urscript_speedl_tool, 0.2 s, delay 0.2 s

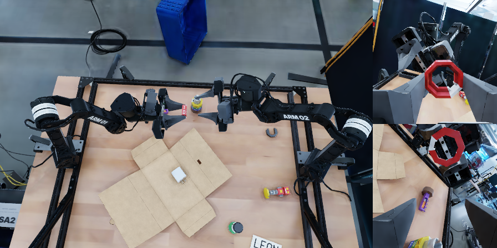R 57 815 407, -96 27 6, -15 -70 70, 61. L -5 779 367, 99 -16 -2, -6 -26 -96, 43. Camera 992, 1 92 38, 100 -1 0

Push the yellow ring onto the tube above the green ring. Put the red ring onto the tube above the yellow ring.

speedl(in_tool([0.055, 0.001, -0.004, -0.16, 0.50, -0.50]), a=5) # right
rq_move(58) # right
speedl(in_tool([0.000, 0.000, 0.000, 0.00, 0.00, 0.00]), a=5) # left
rq_move(255) # left
